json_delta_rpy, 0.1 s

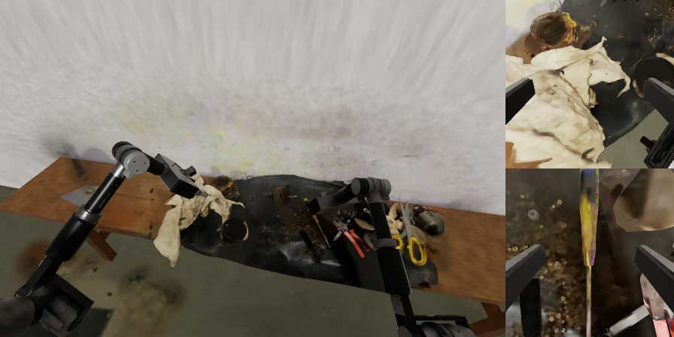R 672 -279 77, 38 9 -92, 23 -97 0, 66. L 671 189 222, 35 -42 -84, -77 -64 0, 82. Base. Camera 143 1 804, 73 -1 -68, -1 -100 0

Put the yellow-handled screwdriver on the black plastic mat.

{"right": {"position": {"x": 2.4, "y": 0.7, "z": -4.9}, "grip": 0.59}}
